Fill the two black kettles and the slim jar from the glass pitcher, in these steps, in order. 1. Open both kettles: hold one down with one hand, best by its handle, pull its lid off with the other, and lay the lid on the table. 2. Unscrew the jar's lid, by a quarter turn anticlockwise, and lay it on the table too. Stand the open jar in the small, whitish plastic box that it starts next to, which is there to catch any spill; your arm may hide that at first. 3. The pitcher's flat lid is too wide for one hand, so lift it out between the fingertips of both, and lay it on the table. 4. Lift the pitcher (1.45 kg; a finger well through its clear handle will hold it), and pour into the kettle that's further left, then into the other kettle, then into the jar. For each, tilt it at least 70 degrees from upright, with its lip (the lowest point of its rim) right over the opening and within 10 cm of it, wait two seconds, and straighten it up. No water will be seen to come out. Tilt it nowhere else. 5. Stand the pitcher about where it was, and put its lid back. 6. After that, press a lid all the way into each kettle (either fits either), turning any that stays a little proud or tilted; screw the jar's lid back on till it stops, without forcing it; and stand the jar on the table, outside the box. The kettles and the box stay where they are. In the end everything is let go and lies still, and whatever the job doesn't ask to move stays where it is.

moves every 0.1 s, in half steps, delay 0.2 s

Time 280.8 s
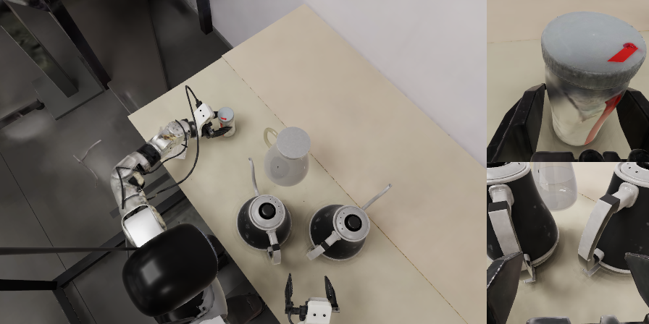C570 R533707255504532595600504495081e496707187 L482735374582537544547498412052e420704316

L503490502502500497508
L502490501
L502492501
L502492501
L500492503
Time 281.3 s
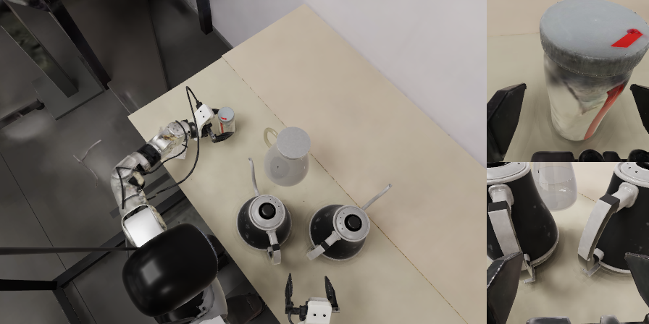C570 R533707255504532595600504495081e496707187 L482736373582538543547498412082e420704316

L500494503
L476484489
L453474476
L448446469
L462418474500500493500
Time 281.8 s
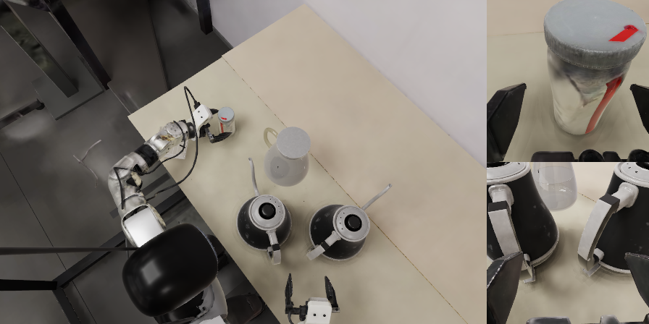C570 R533707255504532595600504495081e496707187 L478736372581540543548499412082e417702315

L468398479502500491500
L473392480500500493500
L486422489500500493500
L501450498502500491500
L502480504500498493500
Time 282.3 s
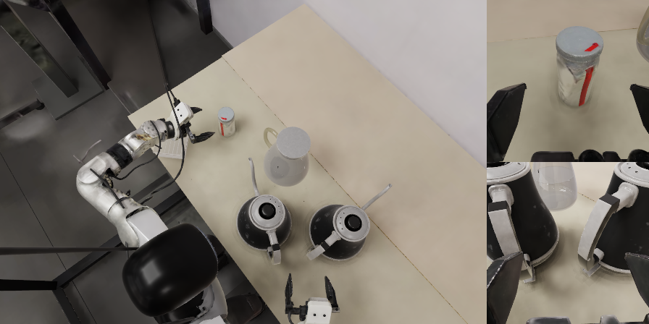C570 R533707255504532595600504495081e496707187 L468720366581540543547500412082e405690310

L498496503
L496500502
L495502504
L495502504
L495502504
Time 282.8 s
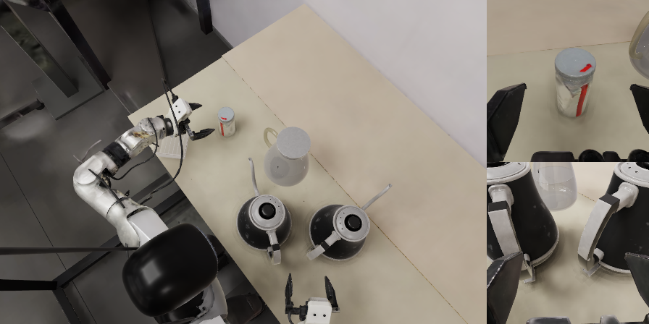C570 R533707255504532595600504495081e496707187 L469716366582537543547499412082e404688309

hold
hold
hold
hold
hold
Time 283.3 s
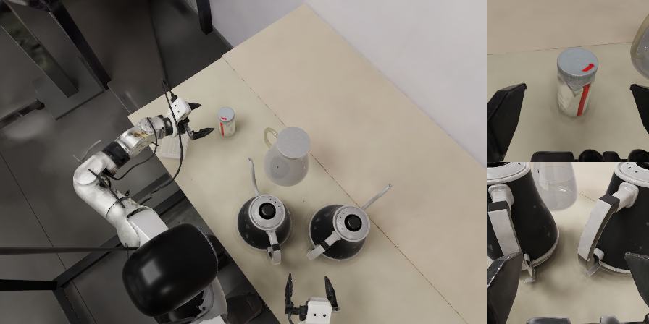C570 R533707255504532595600504495081e496707187 L468716367582537544548499412082e404688309

hold
hold
hold
hold
hold
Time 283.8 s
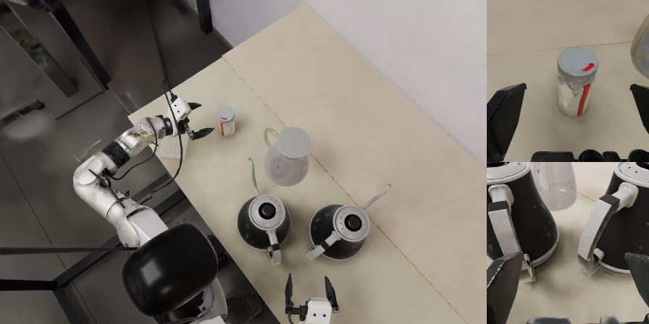C570 R533707255504532595600504495081e496707187 L468716367582537544548499412082e404688309

hold
hold
hold
hold
hold
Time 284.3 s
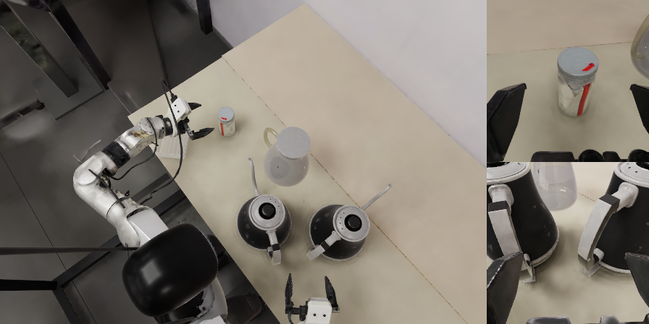C570 R533707255504532595600504495081e496707187 L468716367582537544548499412082e404688309

done
